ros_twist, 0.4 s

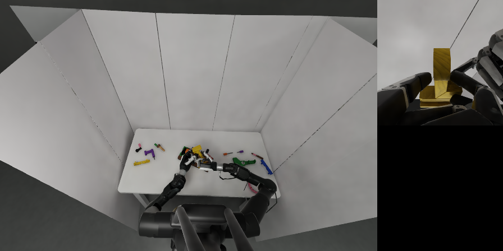R 443 -31 246, 90 36 23, -24 87 -42, 23, tips -8 128 176, -6 172 177, -9 119 109, -35 125 113, -59 129 105. L 438 -3 258, 26 -73 64, 96 14 -23, 20, tips 7 128 179, 7 172 178, 12 121 112, 39 124 115, 64 129 106. Camera -107 55 1200, 64 -1 -77, 1 -100 1

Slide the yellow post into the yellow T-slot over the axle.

right_twist: {linear: {x: -0.040, y: -0.008, z: 0.016}, angular: {x: -0.01, y: 0.00, z: 0.01}}
right_gripper: {position: 0.029}
right_thumb: {thumb_x: 0.000, thumb_y: 0.000, thumb_z: 0.000}
right_index: {index_x: 0.000, index_y: 0.000, index_z: 0.000}
right_middle: {middle_x: 0.000, middle_y: 0.000, middle_z: 0.000}
right_ring: {ring_x: 0.000, ring_y: 0.000, ring_z: 0.000}
right_little: {little_x: 0.000, little_y: 0.000, little_z: 0.000}
left_twist: {linear: {x: 0.000, y: 0.000, z: 0.000}, angular: {x: 0.00, y: 0.00, z: 0.00}}
left_gripper: {position: 0.000}
left_thumb: {thumb_x: 0.000, thumb_y: 0.000, thumb_z: 0.000}
left_index: {index_x: 0.000, index_y: 0.000, index_z: 0.000}
left_middle: {middle_x: 0.000, middle_y: 0.000, middle_z: 0.000}
left_ring: {ring_x: 0.000, ring_y: 0.000, ring_z: 0.000}
left_little: {little_x: 0.000, little_y: 0.000, little_z: 0.000}
